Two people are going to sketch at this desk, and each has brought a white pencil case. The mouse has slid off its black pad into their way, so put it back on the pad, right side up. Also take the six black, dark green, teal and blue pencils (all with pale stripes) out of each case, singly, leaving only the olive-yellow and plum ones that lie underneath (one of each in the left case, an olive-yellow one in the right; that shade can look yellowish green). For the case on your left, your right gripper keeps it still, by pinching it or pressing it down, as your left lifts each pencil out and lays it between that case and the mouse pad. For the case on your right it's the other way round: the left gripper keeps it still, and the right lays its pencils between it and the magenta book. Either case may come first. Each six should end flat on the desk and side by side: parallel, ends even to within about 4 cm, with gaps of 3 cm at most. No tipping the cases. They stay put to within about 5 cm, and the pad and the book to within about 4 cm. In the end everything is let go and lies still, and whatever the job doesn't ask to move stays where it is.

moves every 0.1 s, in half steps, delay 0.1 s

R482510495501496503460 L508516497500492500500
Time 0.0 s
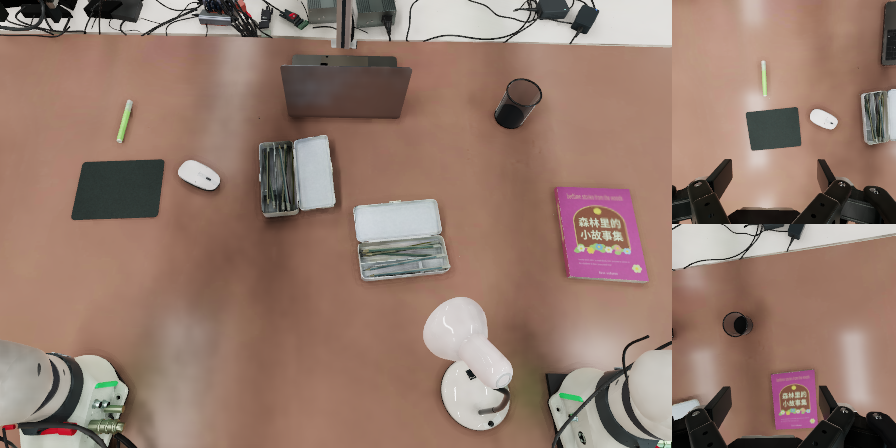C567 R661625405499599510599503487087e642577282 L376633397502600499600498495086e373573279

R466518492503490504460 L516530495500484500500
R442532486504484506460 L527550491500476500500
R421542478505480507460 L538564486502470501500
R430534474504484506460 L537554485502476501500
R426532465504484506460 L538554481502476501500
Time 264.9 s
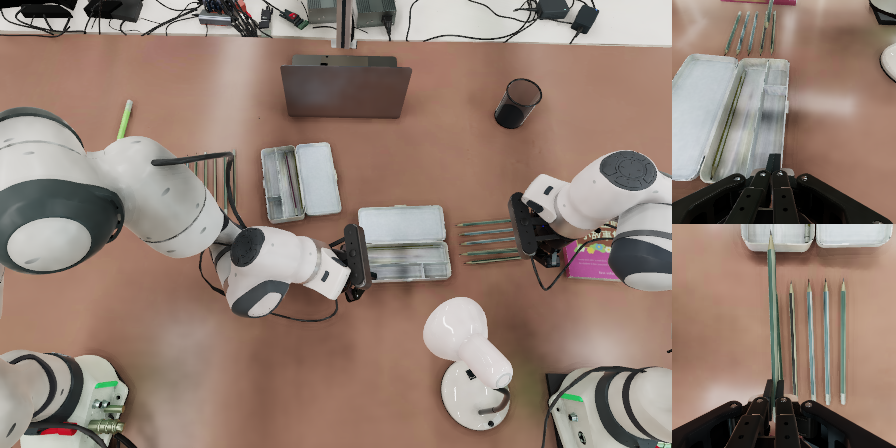C567 R610724330500600502492498600006e696601270 L524732317567574508511501401000e420604305

R531544469496492500495 L491514496
R518542473497492501495 L491514496
R511544474497492501495 L491514496
R505536476497492501495 L491514496
R502532479496492498495 L491514496
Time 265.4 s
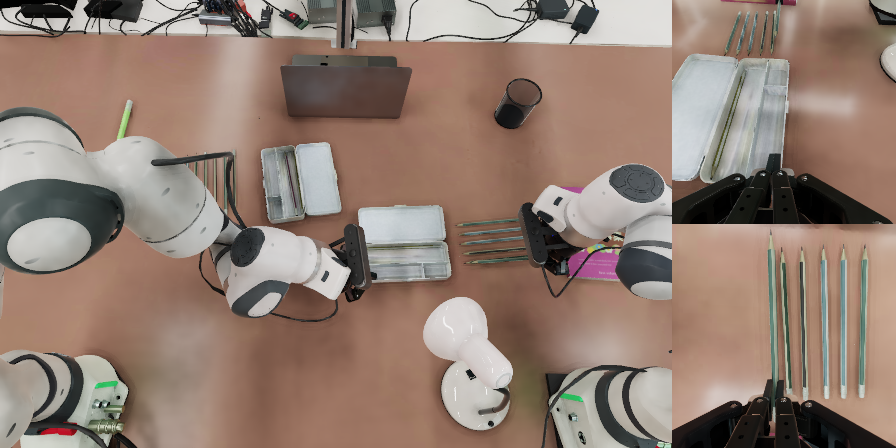C567 R617731328499600501492499600006e699603268 L524732317567574508511501401000e420604305

R501528480498494499495 L491514496
R501526485499494497495e487492521 L491514496
R502522487e489492517 L491514496
R503520490 L491514496
R499518493 L491514496
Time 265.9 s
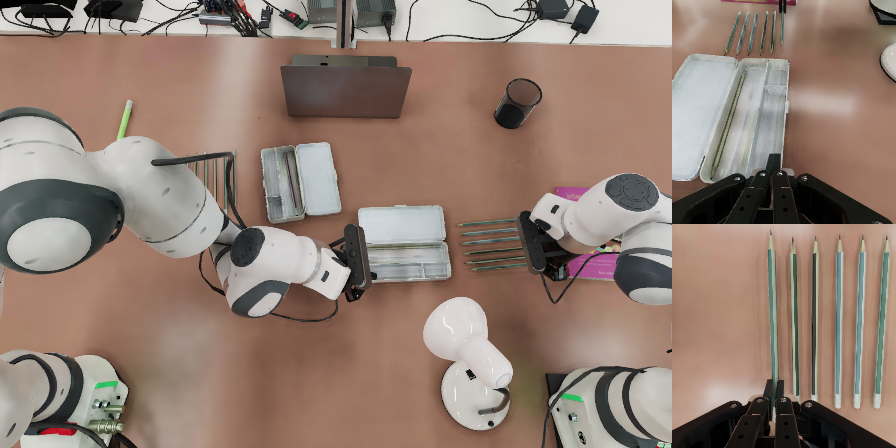C567 R618736326499600501489499599006e700605271 L524732317567574508511501401000e420604305

R496516494 L491514496
R496514494 L491514496
R496510494 L491514496
R496506494 L491514496
R496504494 L491514496
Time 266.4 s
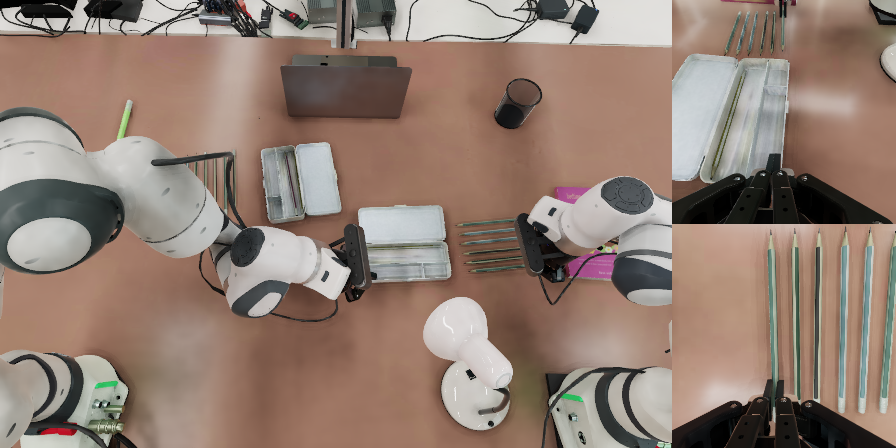C567 R618738326500600501489499599006e700606273 L524732317567574508511501401000e420604305

R497502492 L491514496
R497502492 L491514496
R497502492 L491514496
R499502493 L491514496
R504502493 L491514496
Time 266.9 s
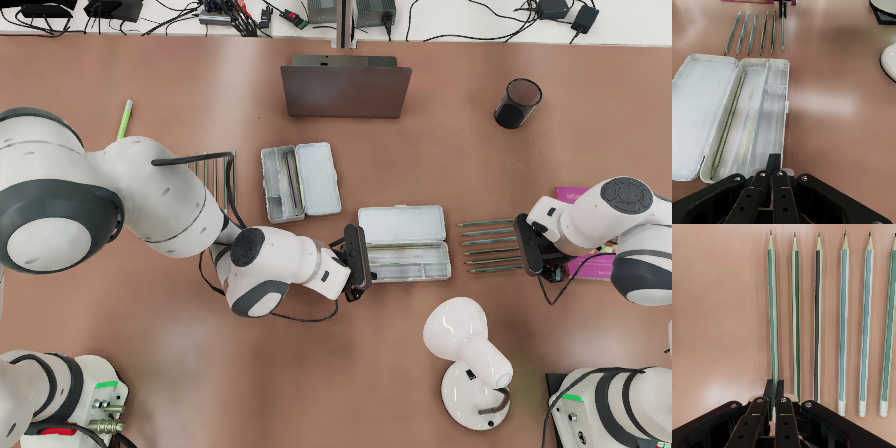C567 R617738326499600501489499599006e700606273 L524732317567574508511501401000e420604305

R505502494 L491514496
R507500495 L491514496
R507500495 L491514496
R507500495 L491514496
R506500496 L491514496
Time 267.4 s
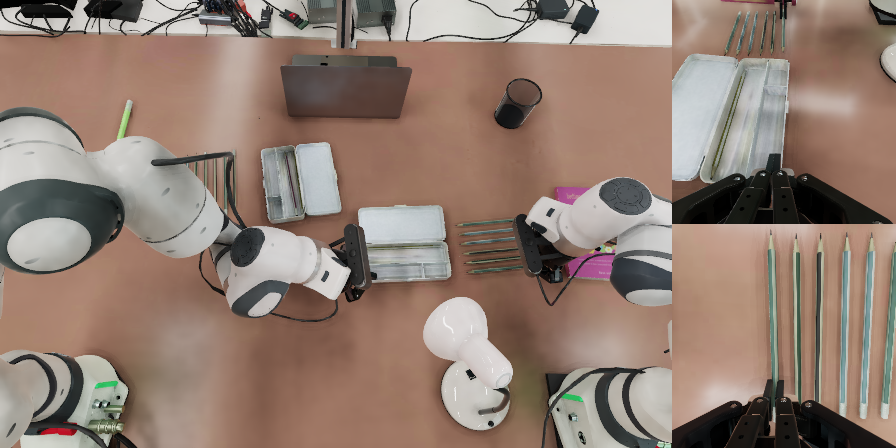C567 R617739326499600501489499599006e699605274 L524732317567574508511501401000e420604305

R504500496 L491514496
L491514496
L491514496
L491514496
L491514496
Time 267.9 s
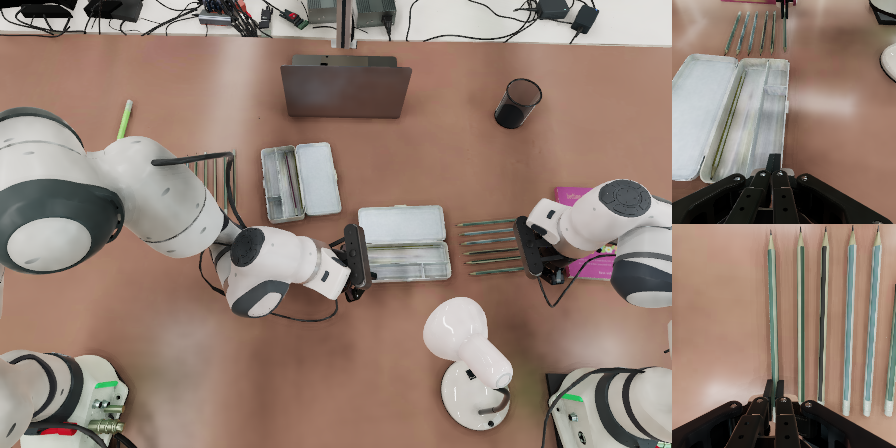C567 R618739325500600501488499599006e698604274 L524732317567574508511501401000e420604305

R497498501 L491514496
R497498501 L491514496
R497498501 L491514496
L491514496
R497482501499500502514 L489502495
R497466501499500502513 L489492495
R499438502497500501513 L487476496
R505418498 L483458494
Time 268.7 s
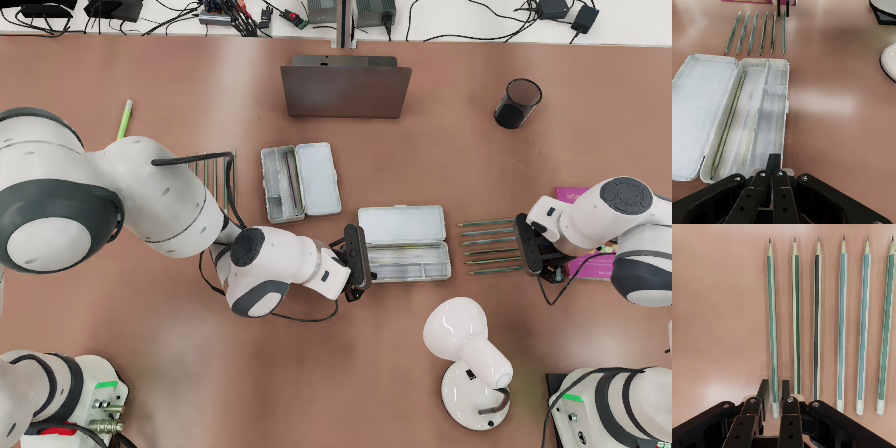C567 R616736326500600501489499599018e698603272 L524732317567574508511501401000e419604305

R512402508 L472432493
R513392518 L460406491
R512402530 L444392487
R507412539498496504500 L428390484501498507500
R503432544498496508500 L422406481500498509500
